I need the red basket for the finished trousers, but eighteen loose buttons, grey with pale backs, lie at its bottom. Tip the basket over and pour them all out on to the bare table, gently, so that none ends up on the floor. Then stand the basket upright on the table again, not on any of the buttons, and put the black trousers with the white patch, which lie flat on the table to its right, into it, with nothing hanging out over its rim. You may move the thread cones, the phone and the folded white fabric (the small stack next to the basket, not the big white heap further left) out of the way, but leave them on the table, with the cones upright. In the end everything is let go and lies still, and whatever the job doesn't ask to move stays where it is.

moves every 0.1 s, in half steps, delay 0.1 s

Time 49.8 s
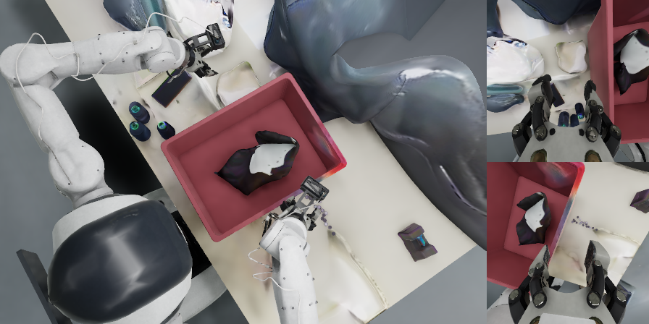C581 R540782262530586541580500440069e529719158 L471789374549585520538501407059e364723341

R507492488504502498500
R505492491
R503496495
R503496499
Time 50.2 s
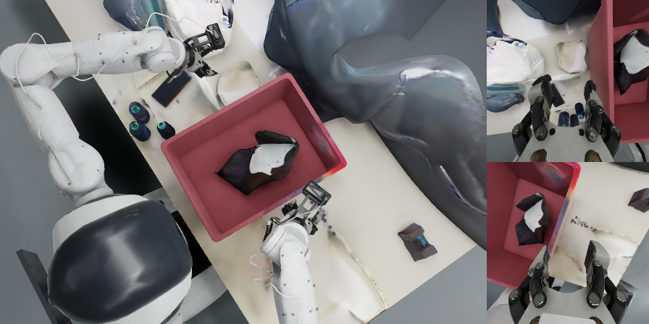C581 R541781260531585542580501439069e529719155 L471789374549585520538501407059e364723341

hold
hold
hold
hold
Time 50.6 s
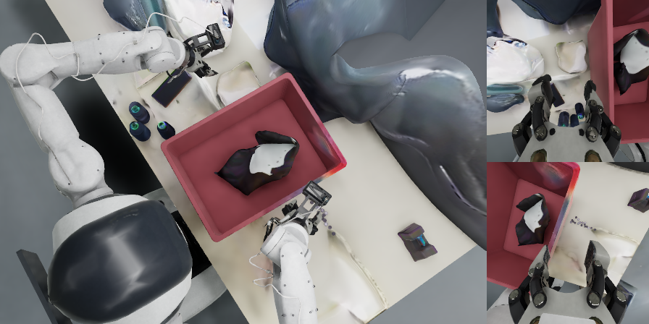C581 R541781259532585542580500439069e529719155 L471789374549585520538501407059e364723341

hold
hold
hold
hold
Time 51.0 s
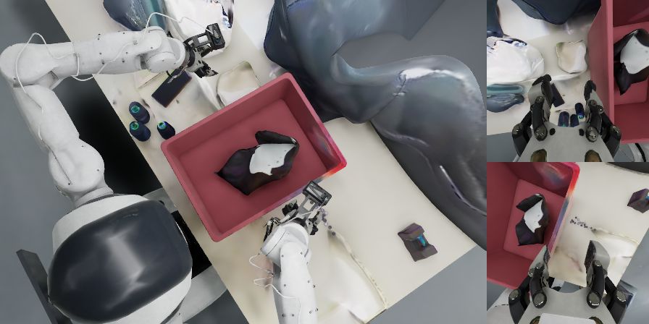C581 R541780260532585542580500439069e529719155 L471789374549585520538501407059e364723341

hold
hold
hold
hold
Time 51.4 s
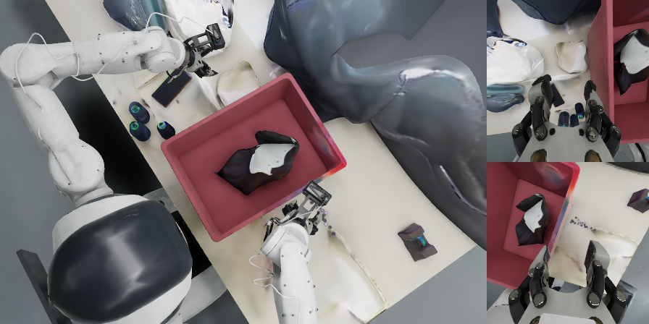C581 R541780260532585542580500439069e529719155 L471789374549585520538501407059e364723341

done
